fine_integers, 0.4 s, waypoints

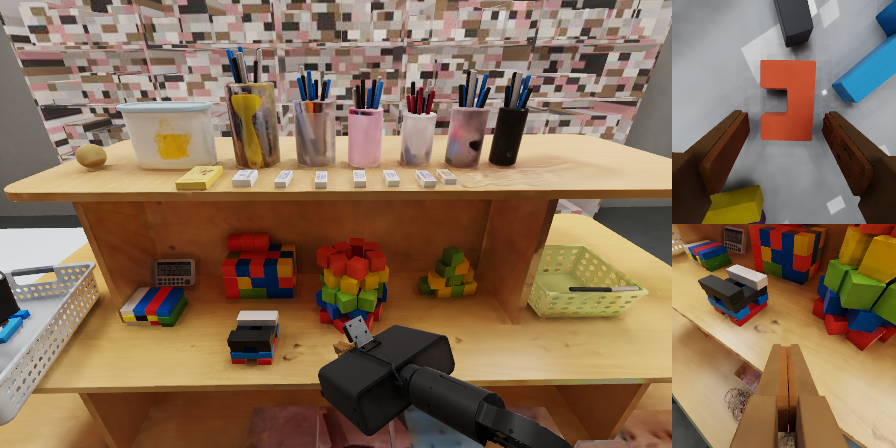R 475 1 95, 71 52 -47, 59 -81 0, 0. L 519 651 29, 12 25 -96, 90 -44 0, 40. Base. Camera 133 -3 482, 89 3 -46, 3 -100 -1
47528,111,9517,-23310,-7646,-13985,0,51864,65065,2930,-25190,-15731,-3571,3983,0,0,0

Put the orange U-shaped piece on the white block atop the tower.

47528,66,9515,-23213,-7747,-14127,0,51869,64865,2130,-25190,-15731,-3571,2743,0,0,-4
